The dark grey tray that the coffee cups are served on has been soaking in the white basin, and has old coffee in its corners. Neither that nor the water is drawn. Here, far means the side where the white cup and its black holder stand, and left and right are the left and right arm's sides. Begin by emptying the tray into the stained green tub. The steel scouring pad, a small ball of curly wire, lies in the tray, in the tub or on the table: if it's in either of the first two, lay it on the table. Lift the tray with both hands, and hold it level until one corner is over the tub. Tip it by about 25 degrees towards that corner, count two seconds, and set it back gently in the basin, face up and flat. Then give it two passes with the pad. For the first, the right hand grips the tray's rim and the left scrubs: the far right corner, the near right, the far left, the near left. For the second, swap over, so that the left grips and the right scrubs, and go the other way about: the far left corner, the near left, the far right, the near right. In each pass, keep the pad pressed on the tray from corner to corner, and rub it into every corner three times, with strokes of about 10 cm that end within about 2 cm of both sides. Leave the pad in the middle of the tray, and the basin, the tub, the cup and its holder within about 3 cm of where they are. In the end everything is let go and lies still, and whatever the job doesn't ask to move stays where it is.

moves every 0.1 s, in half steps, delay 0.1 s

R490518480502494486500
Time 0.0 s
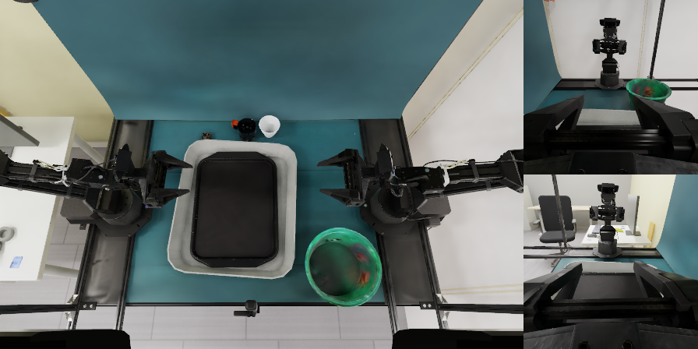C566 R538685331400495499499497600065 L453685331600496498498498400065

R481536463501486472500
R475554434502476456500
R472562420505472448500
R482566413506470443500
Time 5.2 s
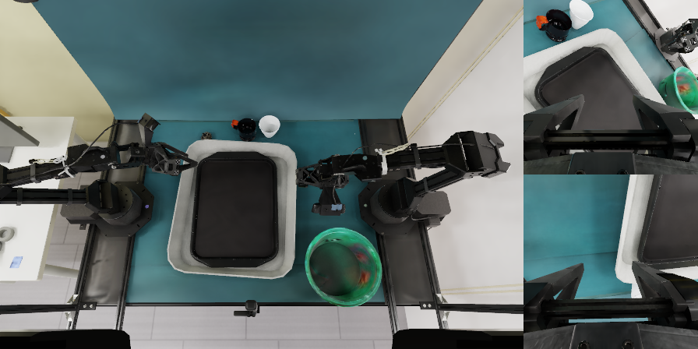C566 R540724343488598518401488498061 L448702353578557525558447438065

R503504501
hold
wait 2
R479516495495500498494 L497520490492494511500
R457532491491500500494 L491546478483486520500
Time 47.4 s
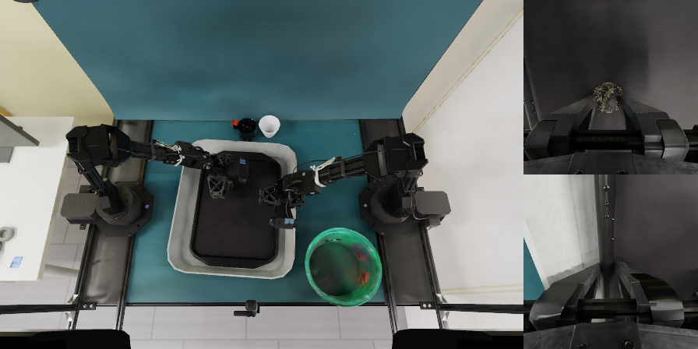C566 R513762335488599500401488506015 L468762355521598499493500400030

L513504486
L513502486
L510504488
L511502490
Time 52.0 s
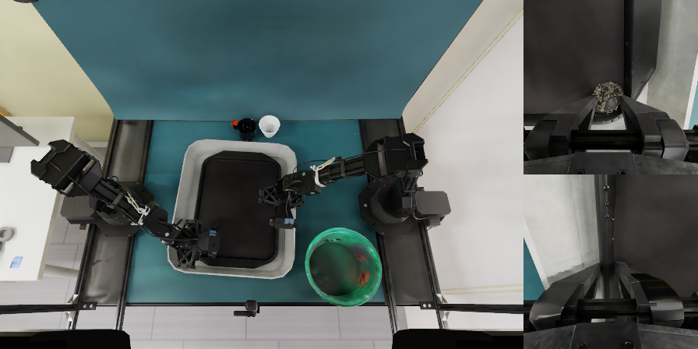C566 R513762335488599500401488506015 L449762299520598497493498400030

L603508589501492502490
L593506580501494502490
L576504564
L518500509501500502490
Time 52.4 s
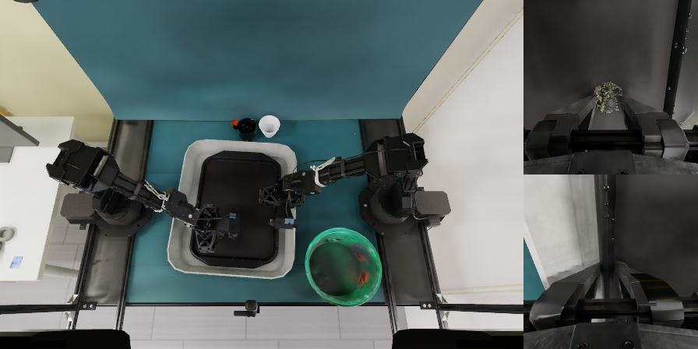C566 R513762335488599500401488506015 L463762311521598498495499400030

L471494461501506502490
L427496425500508500490
L397498411500508500490
L402506425500506500490
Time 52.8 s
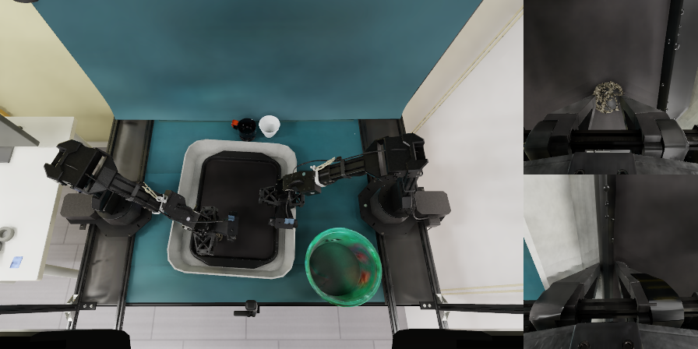C566 R513762335488599500401488506015 L458761305520598498495499400030

L418510441
L476512501500500500490
L522512552500494500490
L564510593500492500490
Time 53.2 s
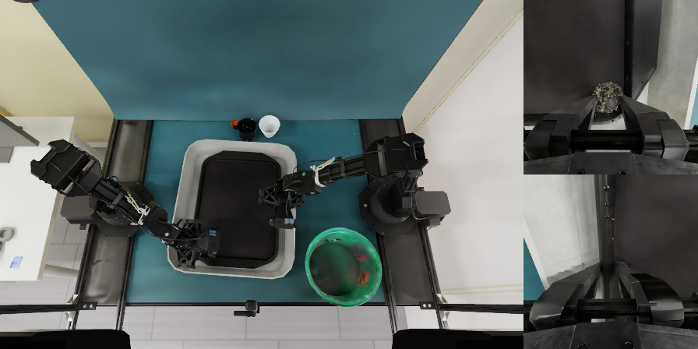C566 R513762335488599500401488506015 L448762298521598497492498400030

L583510612502492499490
L596508619501494497490
L599508620499494498490
L590506609499494498490
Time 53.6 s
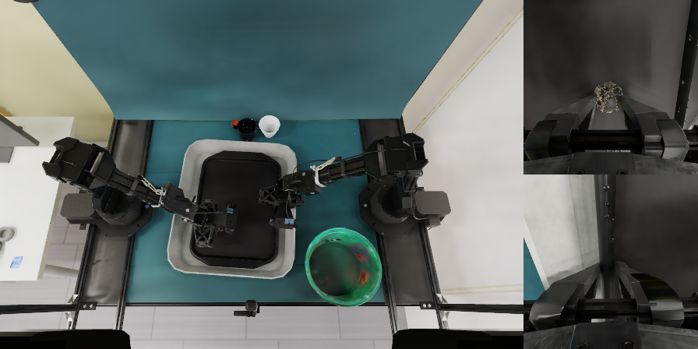C566 R513762335488599500401488506015 L463762316523597498493499400030

L580508598500494500490
L561506574
L548504554500498500490
L527504531
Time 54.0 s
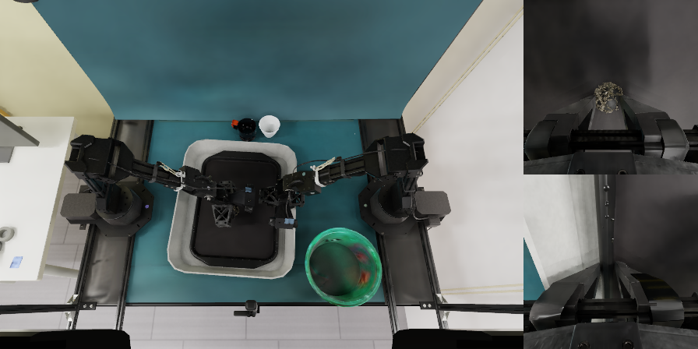C566 R513762335488599500401488506015 L475762331524597498495499400030

L515502517
L509504509
L508502507
L508502507
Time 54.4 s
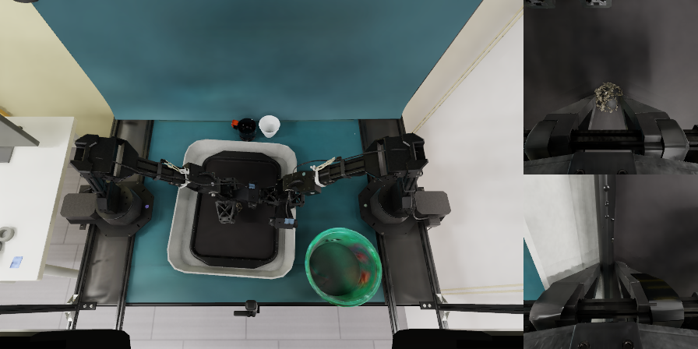C566 R513762335488599500401488506015 L477762333523597498495499400030

L508502507
L508502507
L508502507
L508496507
L505490506
R498502501500502500517 L505492506499498498523
R498502501500502500517 L508490507499498498523
R496464502501502502513 L507456505499498498518
R490422503 L506420503500496496500
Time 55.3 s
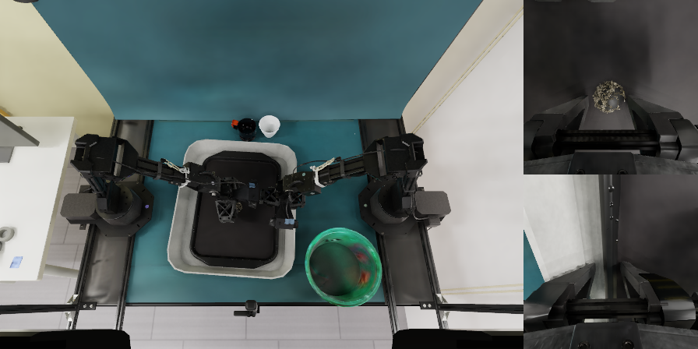C566 R515762335490600500401490507029 L476762334521598498495499400052

R470404502497520508500 L495412503497474495500
R443402503494540514500 L480424501494454497500
R425428503490554519507 L465452498491444500500
R418452502488560520507 L455476496489442501500
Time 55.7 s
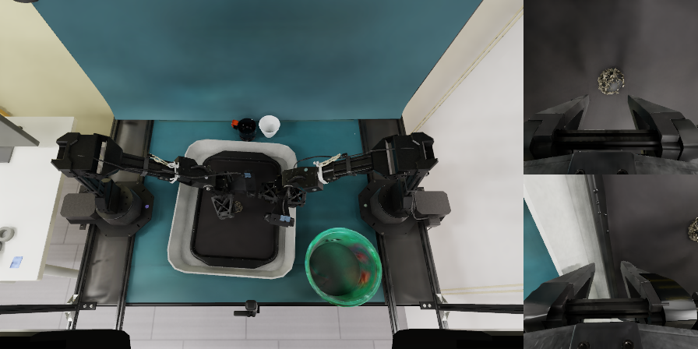C566 R513752334490600499403491523032 L473750334522598499515496401052

R414468504488562520508 L451490496490440503494
R416478508487564518505 L451490496490440503494
R414478509488564520506 L448492495490442503494
R415476510488564520500 L451492496490442503500
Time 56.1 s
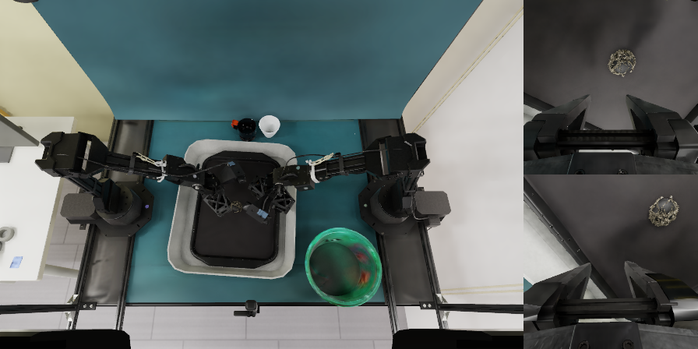C566 R501749333482598496424489564042 L463748335519598501557489419045

R415476510488562520506 L448494495491442505500
R414474509489562522505 L448494495491442505500
R414474509489564522507 L446496496491442505495
R413472507489562522505 L447498498489442506495
